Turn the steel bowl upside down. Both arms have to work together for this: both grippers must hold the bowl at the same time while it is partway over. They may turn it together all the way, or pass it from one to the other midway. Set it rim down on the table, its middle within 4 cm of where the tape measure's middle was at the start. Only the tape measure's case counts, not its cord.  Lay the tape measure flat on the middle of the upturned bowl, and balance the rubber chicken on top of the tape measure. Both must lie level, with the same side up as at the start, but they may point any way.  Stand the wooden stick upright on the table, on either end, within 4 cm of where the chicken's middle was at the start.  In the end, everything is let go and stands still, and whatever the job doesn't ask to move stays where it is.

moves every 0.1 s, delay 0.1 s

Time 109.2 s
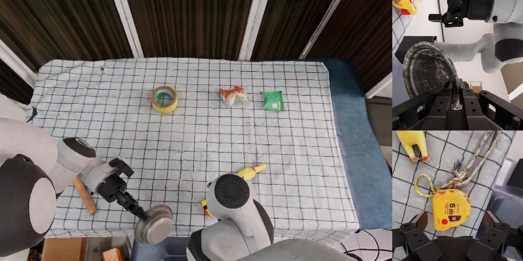C566 R516703274499600501530501405085e545551210 L464680264578500438500400500007e427573258

R498522508
R498521508
R498521507
R498522507
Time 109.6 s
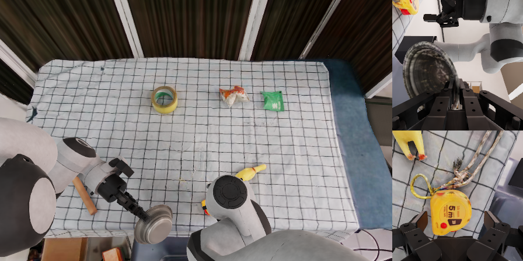C566 R516707274499600501530501405085e544552215 L464680264578500438500400500007e427573258

R499520507
R499518507
R499515508
R499513508
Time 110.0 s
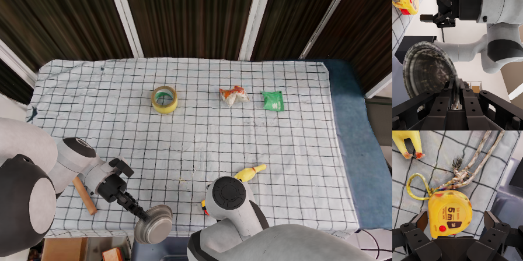C566 R516709274499600501530501405085e543553217 L464680264578500438500400500007e427573258

R499512508
R500512507
R500512507
R500512506
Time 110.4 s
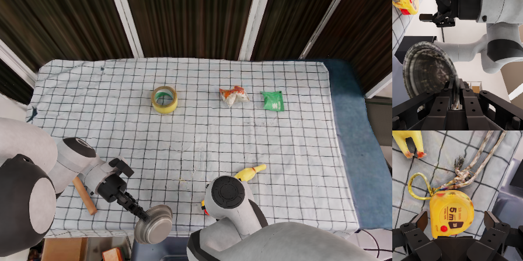C566 R515709274499600501531501405085e542553218 L464680264578500438500400500007e427573258

R501511505
R501510504
R502509503
R502509503
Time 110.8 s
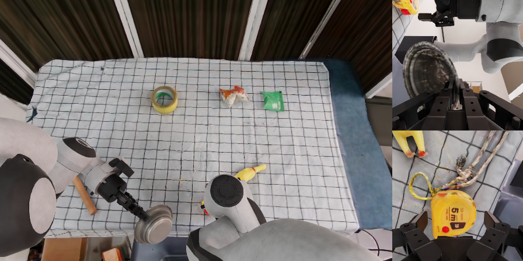C566 R515710275500600501531501405085e542554219 L464680264578500438500400500007e427573258

R502509503
R502509503
R502509503
R502509503
R502508503
R501506503
R500504502
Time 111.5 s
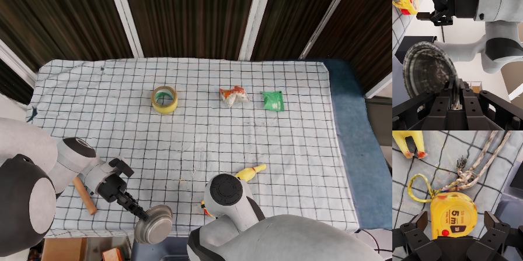C566 R516711275500600500531500405085e541555221 L464680264578500438500400500007e427573258

hold
hold
hold
hold
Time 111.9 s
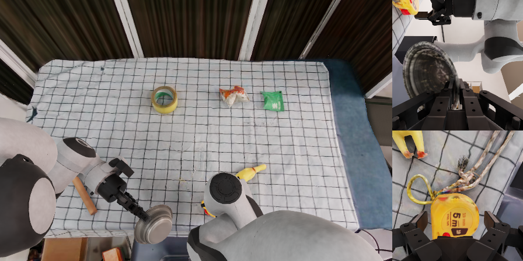C566 R516712276500600500531499405085e541555222 L464680264578500438500400500007e427573257

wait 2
R500499500500500500460
R500499500500500500460
R500499500500500500460
R500499500500500500460
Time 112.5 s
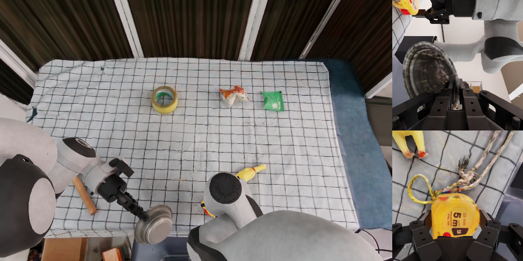C566 R515712276500600500532500405064e541555222 L464680264578500438500400500007e427573257

R500499499500500500460
R500499499500500500460
R500499499500500500460
hold
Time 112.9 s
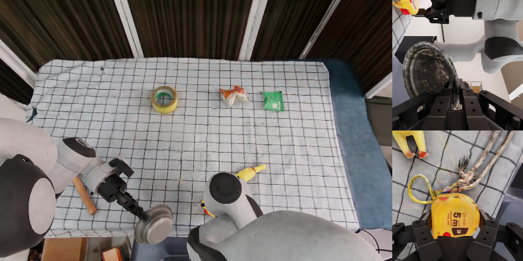C566 R515712276500600500531500405064e541555222 L464680264578500438500400500007e427573257

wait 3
L502500500
L503500501
R501495499 L515500501
R501490500 L526501501
R504483505 L539501501
R507477509 L547501501
R509471513 L548500502
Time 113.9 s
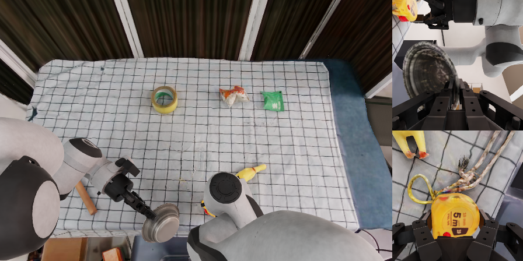C566 R516711276501600500531499405064e542555221 L473681265579500439499400499007e430573257

R514468520 L548500504
R517467525 L547500506
R520467529 L547500507
R516473523 L535499507
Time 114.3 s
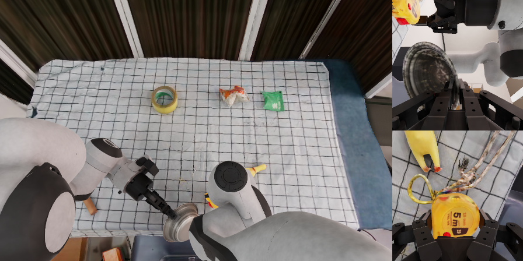C566 R520705283501600500530500405064e544553218 L488681265579500438499400498007e435573257

R516476525 L535500509
R517478528 L537500513
R519477532 L543501516
R516480527 L536501514
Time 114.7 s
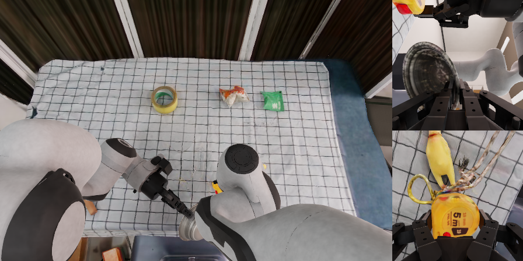C566 R525700290502600501530500405064e547553216 L498681266579501439500400498007e439573257

R515481527 L537504514
R513483525 L535506515
R511485523498498502490 L534508516
R508488519498498502490 L527510514497501500494
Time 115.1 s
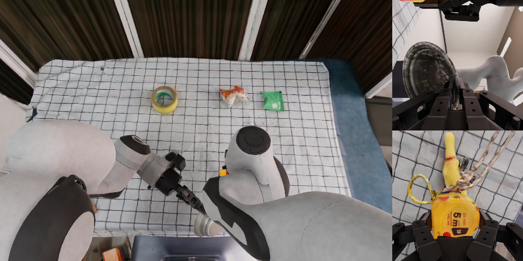C566 R532695300502600501531501405064e548553217 L509680269579502439501400497007e442573256

R505491516498498502490 L523514513497501499494
R503494513498499502490 L519517512496501499494
R501496511498499502490 L517518511496500499494
R501497509498499502490 L516517511496500500494
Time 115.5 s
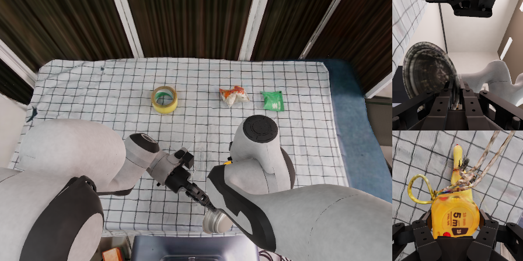C566 R534692303502600502531501405064e549553217 L514681271579502438500400497007e444575257

R499499506498499502490 L512516509497501500494
R498500504498499503490 L510516508497501500494
R497500503498498503490 L508516507497501499494
R497500502498498502490 L507515507497501499494
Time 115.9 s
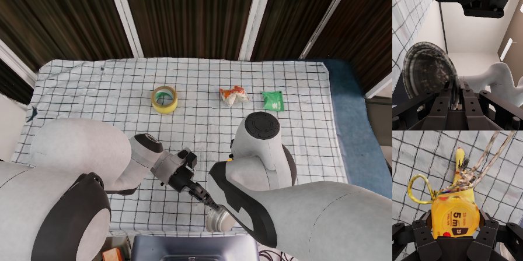C566 R535692305502600502531501405064e549553217 L516684271579502438501400497007e445577259

R497500502498499502490 L506515506497501499494
R497500502498499502490 L506514506
R497500502498499502490 L506512506
R497500502498499502490 L506510505
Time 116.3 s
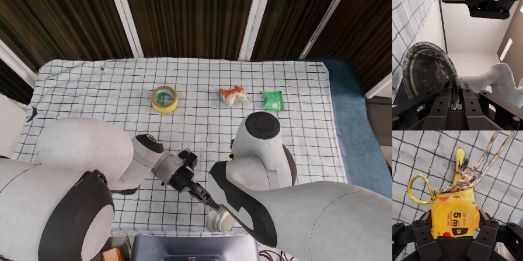C566 R535692305502600502531501405064e549553217 L516686272579502438501400498007e446579260

R497500502498499502490 L506509505
R497500502498499502490 L505508505
R497500503 L505508505
R498500502 L505508505
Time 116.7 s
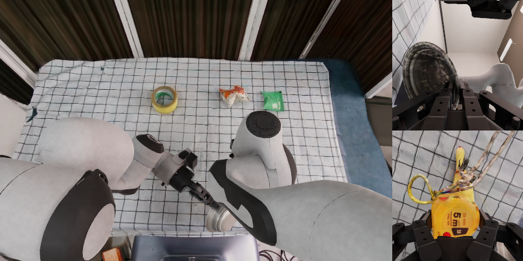C566 R535692305501600501531500405064e549553218 L516686272579502438501400498007e446579261

R498500502 L505508505
R499500500 L505508505
L505508504
L503506503
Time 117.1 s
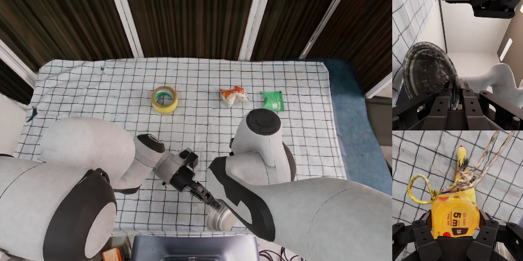C566 R534692305501600500532500405064e549553218 L517688273578502438501400498007e446580262

L502503502
L500502501
hold
hold
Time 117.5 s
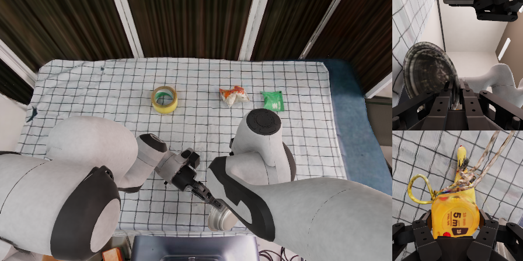C566 R534692305500600500532500405064e549553218 L518688273578500438500400499007e446582263

hold
hold
hold
hold
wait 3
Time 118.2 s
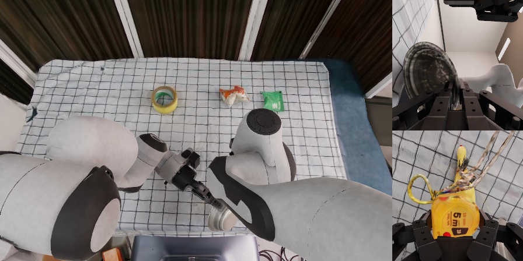C566 R534692305500600500532500405064e549553218 L518688273578500438500400500007e446582263

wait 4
L498495502505500507540
L496489503510500514540
L494493504516500520540
L492490500519501523540
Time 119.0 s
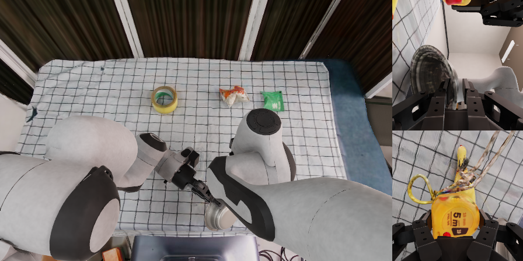C566 R534692305500600500532500405064e549553218 L518690275579507439506400497026e446580262

L491492494520503524540
L490495489520504524527
L488502489520504524515
L486508490520504524500
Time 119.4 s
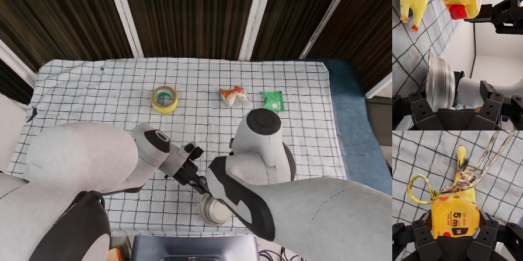C566 R534692305500600500532500405064e549553218 L518694278574538444532408478072e448571252

L485511491517503520500
L485510493514503517500
L484508494510503511500
L484506495506504506500
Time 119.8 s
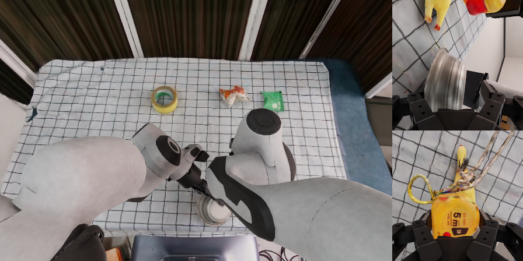C566 R534692305500600500532500405064e549553218 L516700278566557451546418467072e450567246

L484503497504504503500
L485503498503504502500
L485505500503504501500
L486507500503504501500
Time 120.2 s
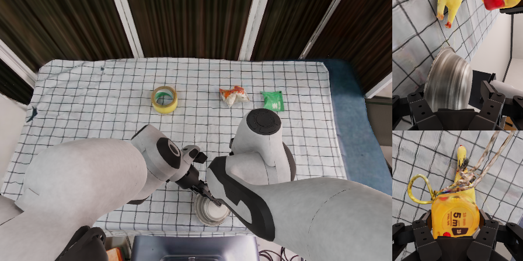C566 R534692305500600500532500405064e549553218 L514703279564560452549420466072e451567246

L487507500503505500500
L489506501503505500500
L489503503503505500500
L488499505503505499500
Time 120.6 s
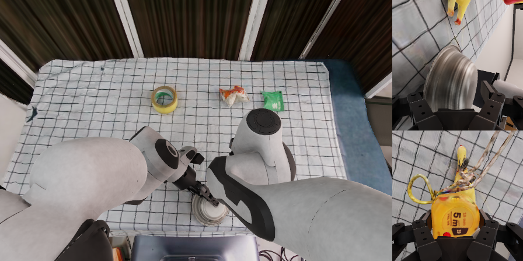C566 R534692305500600500532500405064e549553218 L511706279563561452550421466072e451568247

L484497510503505499500
L478496514503505499500
L472493518503505499500
L470490520502505499500
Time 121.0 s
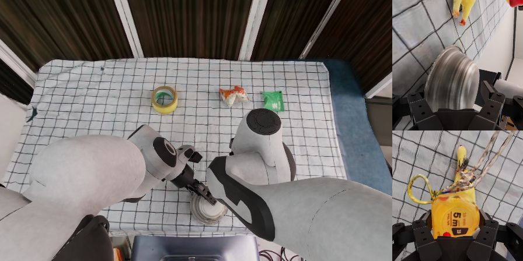C566 R534692305500600500532500405064e549553218 L509707281563562452551421465072e451568248

L469476520502505498500
L470462519502505498500
L471448518501504498500
L472437516501504499500
